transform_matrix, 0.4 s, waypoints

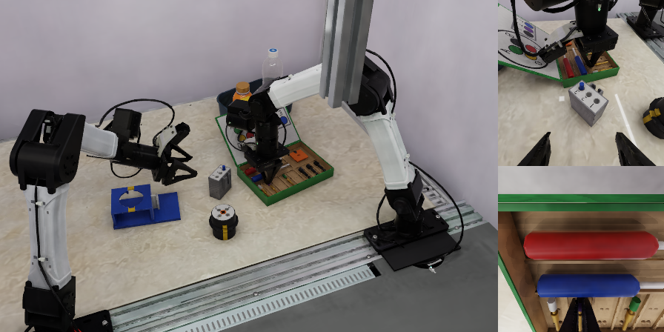R 272 -156 25, -7 -1 -100, 20 -98 -1, 6. L 315 38 100, -9 -89 -45, -100 9 1, 60. Camera -643 245 909, 72 -27 -64, -36 -93 -1
right matrix: 0.978 0.199 -0.066 0.272 0.199 -0.980 -0.007 -0.156 -0.066 -0.006 -0.998 0.025; gripper: 0.006
left matrix: -0.034 -0.996 -0.087 0.315 -0.449 0.093 -0.889 0.038 0.893 0.009 -0.450 0.100; gripper: 0.060

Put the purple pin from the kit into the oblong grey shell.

right matrix: 0.980 0.199 -0.008 0.273 0.200 -0.980 0.006 -0.152 -0.007 -0.007 -1.000 0.082; gripper: 0.000
left matrix: -0.035 -0.995 -0.088 0.315 -0.447 0.095 -0.889 0.038 0.894 0.009 -0.448 0.100
